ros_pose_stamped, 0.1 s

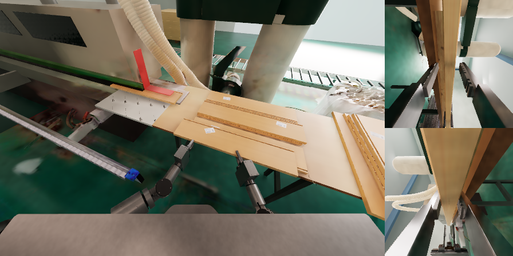R 430 -249 30, 99 14 -1, -1 0 -100, 18. L 501 -3 28, 88 -48 0, 0 0 100, 31. Base. Camera 84 2 629, 67 -1 -74, 0 -100 1
right_pose: {position: {x: 0.4297, y: -0.2494, z: 0.0300}, orientation: {x: -0.537, y: 0.466, z: -0.462, w: 0.530}}
right_gripper: {position: 0.0180}
left_pose: {position: {x: 0.5014, y: -0.0027, z: 0.0281}, orientation: {x: 0.607, y: 0.362, z: 0.361, w: 0.608}}
left_gripper: {position: 0.0308}
base: {forward: 0.0000, left: 0.0000, turn_left: 0.000}

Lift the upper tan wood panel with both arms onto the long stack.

right_pose: {position: {x: 0.4297, y: -0.2493, z: 0.0301}, orientation: {x: -0.537, y: 0.466, z: -0.462, w: 0.530}}
right_gripper: {position: 0.0000}
left_pose: {position: {x: 0.5204, y: -0.0105, z: 0.0288}, orientation: {x: 0.607, y: 0.362, z: 0.361, w: 0.608}}
left_gripper: {position: 0.0293}
base: {forward: -0.0001, left: -0.0001, turn_left: 0.000}
